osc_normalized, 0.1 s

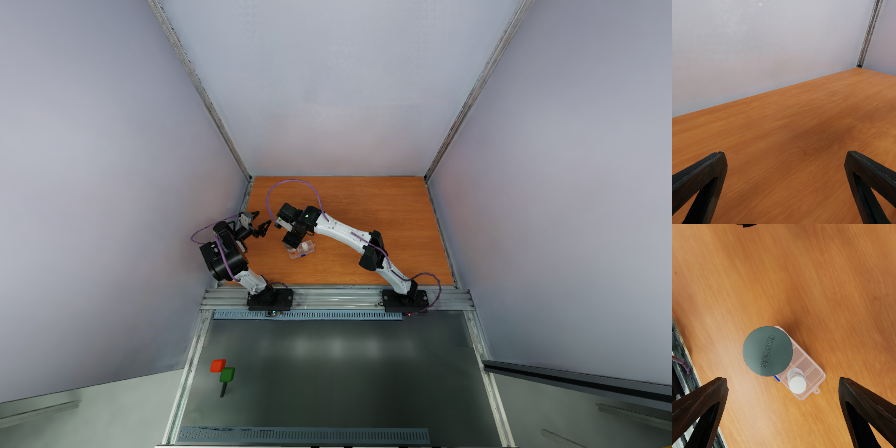R 235 197 180, 17 40 -90, 92 -40 0, 77. L 344 362 159, 79 -61 -10, -61 -79 3, 82. Camera -162 6 967, 50 0 -86, 0 -100 0

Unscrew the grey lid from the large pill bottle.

[-0.007, 0.016, -0.006, 0.000, 0.000, 0.000, -0.64, 0.000, 0.000, 0.000, 0.000, 0.000, 0.000, -0.76]
